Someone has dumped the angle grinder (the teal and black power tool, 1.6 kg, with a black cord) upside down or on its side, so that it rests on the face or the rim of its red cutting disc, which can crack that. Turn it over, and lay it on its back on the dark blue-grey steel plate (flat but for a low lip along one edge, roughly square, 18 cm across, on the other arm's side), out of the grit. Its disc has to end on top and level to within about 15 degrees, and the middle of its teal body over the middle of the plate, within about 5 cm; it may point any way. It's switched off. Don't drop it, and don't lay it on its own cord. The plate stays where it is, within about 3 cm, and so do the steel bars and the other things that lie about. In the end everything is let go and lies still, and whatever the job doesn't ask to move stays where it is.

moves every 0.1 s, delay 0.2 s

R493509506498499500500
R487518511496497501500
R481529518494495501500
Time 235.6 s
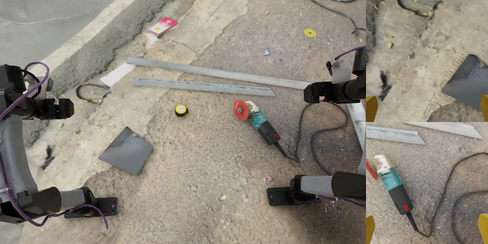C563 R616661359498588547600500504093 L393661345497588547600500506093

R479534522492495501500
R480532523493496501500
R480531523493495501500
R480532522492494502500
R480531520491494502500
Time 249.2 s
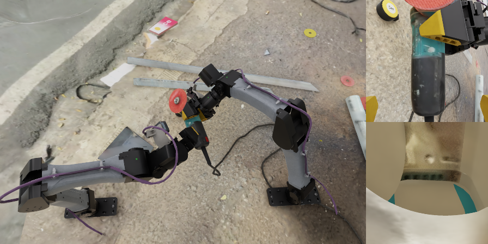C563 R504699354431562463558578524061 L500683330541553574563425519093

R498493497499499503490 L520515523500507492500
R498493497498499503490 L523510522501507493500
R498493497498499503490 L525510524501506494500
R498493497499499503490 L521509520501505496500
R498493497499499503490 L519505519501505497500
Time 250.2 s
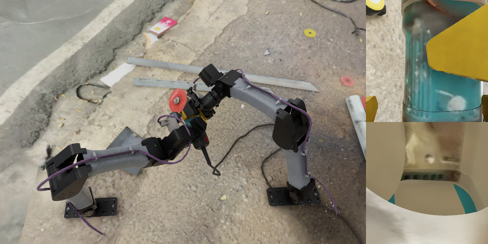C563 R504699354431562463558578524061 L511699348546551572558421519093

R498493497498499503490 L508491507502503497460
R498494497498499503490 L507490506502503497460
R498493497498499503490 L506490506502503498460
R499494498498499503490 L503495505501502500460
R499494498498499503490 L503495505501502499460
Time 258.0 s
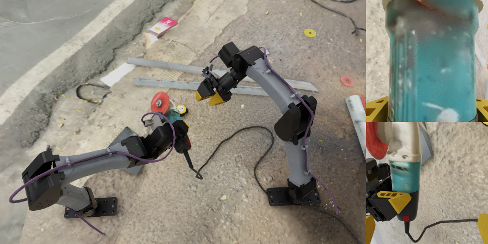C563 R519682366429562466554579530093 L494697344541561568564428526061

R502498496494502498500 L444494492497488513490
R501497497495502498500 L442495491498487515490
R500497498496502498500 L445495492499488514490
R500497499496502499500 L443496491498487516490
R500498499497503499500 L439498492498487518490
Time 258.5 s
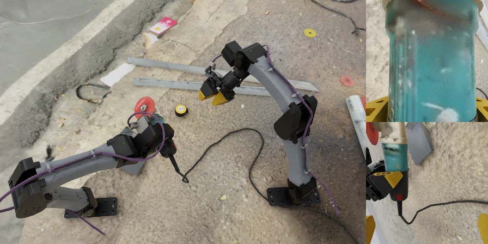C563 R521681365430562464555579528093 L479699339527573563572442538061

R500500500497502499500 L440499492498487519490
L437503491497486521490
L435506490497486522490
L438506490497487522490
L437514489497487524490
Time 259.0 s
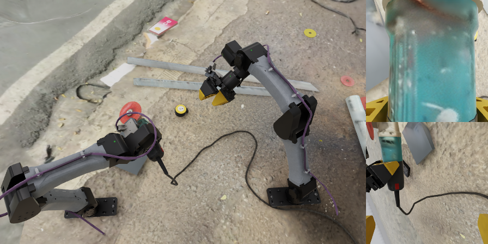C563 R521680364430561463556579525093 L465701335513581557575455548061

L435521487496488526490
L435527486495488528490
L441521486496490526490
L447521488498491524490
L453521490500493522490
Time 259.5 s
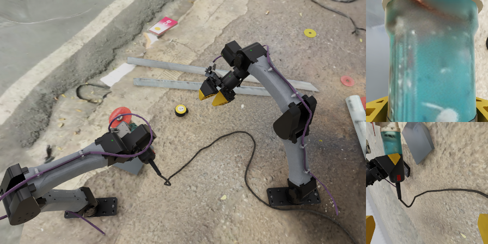C563 R521681364430561463557579524093 L455707333500586551574466557061

L455523491500493521490
L457521493501494521490
L459517494502494520490
L461515495502494519490
L461514495502494520490
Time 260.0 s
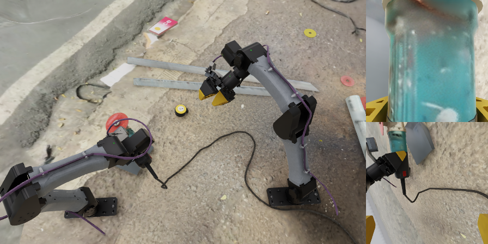C563 R521681364430561463557579524093 L452713331496588548575471560061

L460514495501494520490
L459515494501494521490
L458516494500494521490
L459514493500494522490
L460511493500494521490
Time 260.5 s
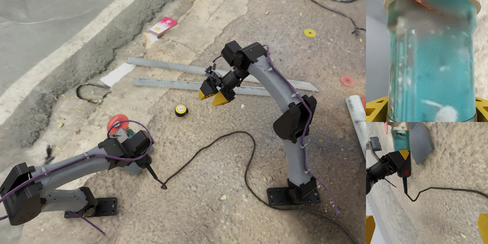C563 R521681364430561463557579524093 L451716332497587549574469560061

L461510493500495521490
L460509493500495521490
L460510493500494522490
L459510492500494522490
L461508493500495521490
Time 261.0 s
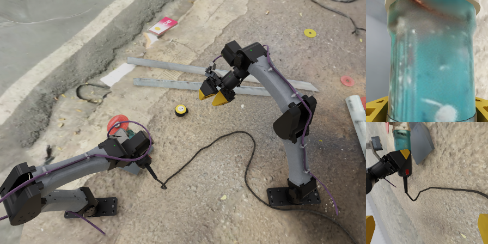C563 R521681364430561463557579524093 L451717332497587549574469560061

L464505493500496520490
L468501494500497518490
L472499495500498516490
L476498495500498513490
L480499495499499511490
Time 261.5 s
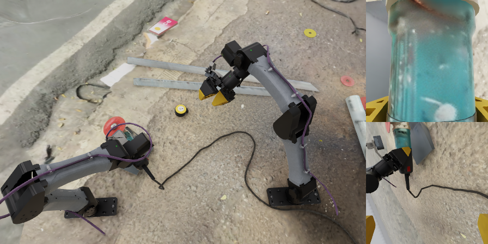C563 R521681364430561463557579524093 L447720331488587549574475563061

L483500495499499509490
L487500495498500507490
L490500496499500506490
L492500497499500505490
L494499499500500504490
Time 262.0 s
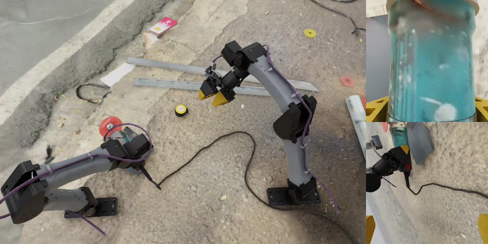C563 R521681364430561463557579524093 L443719331482586549574479564061

L496499500
L497499501
L498499502
L498508502
L497517501
L497523501
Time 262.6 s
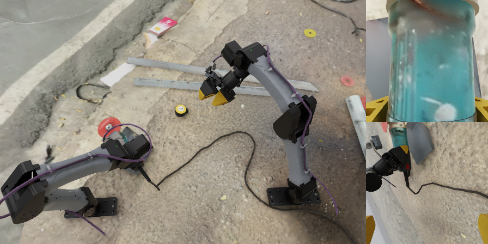C563 R521681364430561463557579524093 L442720330480586547575483564061

L498524501
L502521504
L505518506504500498490
L506516507504500497490
L506514507504500497490
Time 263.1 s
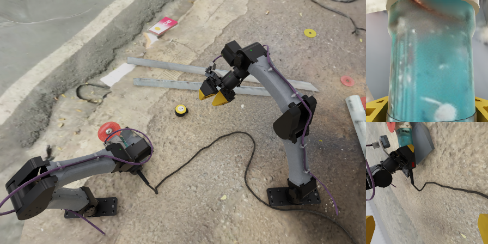C563 R521681364430561463557579524093 L439728328476586545576488564061

L505514506504500497490
L506517506503500497490
L505518505503500497490
L505519505502499496490
L502520496497499497490
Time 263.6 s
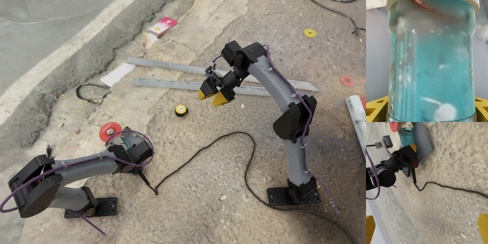C563 R521681364430561463557579524093 L440730329475585547576487563061

L499520488491499497490
L498520484489499498490
L497520481487500498490
L497520481487499498533
L497519480487499498533
L499516479487499497527
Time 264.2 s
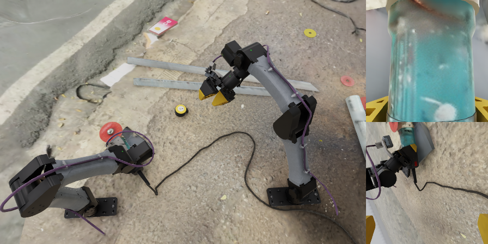C563 R521681364430561463557579524093 L439730329475584548577487563063

L503516474485499495500
L506510470484499495500
L506505466483499495500
L507498463483500495500
L505495462483499496500
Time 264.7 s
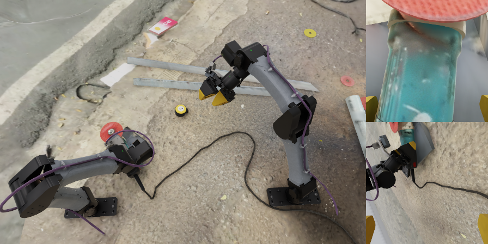C563 R521681364430561463557579524093 L439726330473581552577485563092

L507486464485499495500
L509479465486498495500
L506474465487498496500
L503474465486498498500
L498476463485498500500
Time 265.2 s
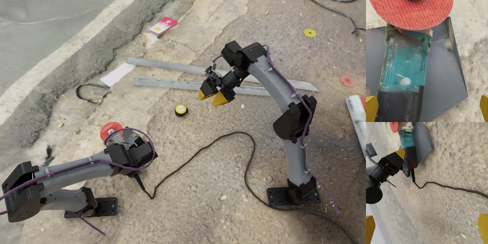C563 R521681364430561463557579524093 L445711328478578558577476560093

L495477462483498502500
L492495464481498503500
L489512468480498504500
L487526470479498505500
L491528471479499503500
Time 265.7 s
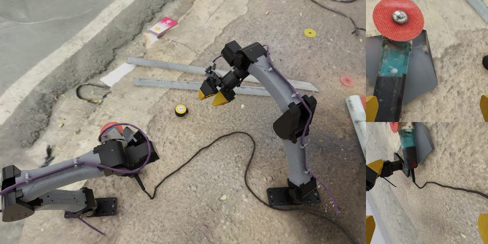C563 R521681364430561463557579524093 L449692326482575564575469558093

L494528472479499502500
L495528473480499501500
L497527474480500501500
L499527475481500500500
L502523478482500498500
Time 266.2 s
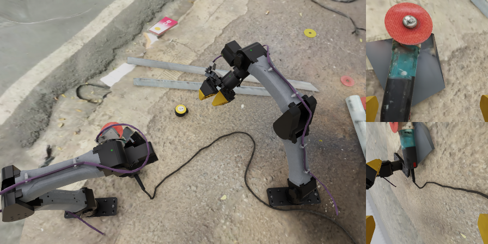C563 R521681364430561463557579524093 L446692324478575562575473560093

L505519481485500497500
L506515484487500497500
L506512487490500497500
L505509490492500497500
L503506492494500497500
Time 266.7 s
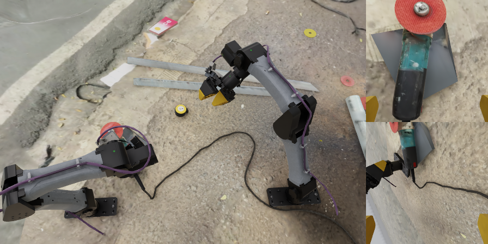C563 R521681364430561463557579524093 L446696321476581554575480563093

L503504495496500498500
L502502498
hold
hold
hold
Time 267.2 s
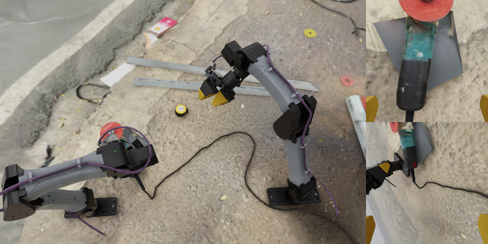C563 R521681364430561463557579524093 L447698318478585549575482564093

hold
hold
hold
hold
hold
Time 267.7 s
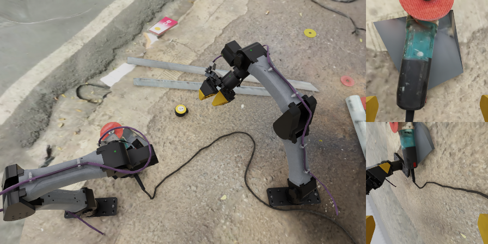C563 R521681364430561463557579524093 L447699318478585549575483564093

hold
hold
hold
hold
hold
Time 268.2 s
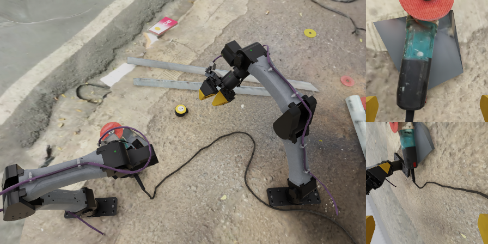C563 R521681364430561463557579524093 L447699318478585549575483564093

hold
hold
hold
hold
hold
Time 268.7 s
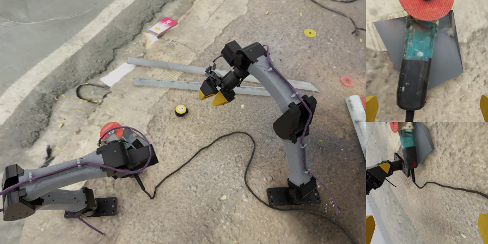C563 R521681364430561463557579524093 L447699318478585549575483564093

done
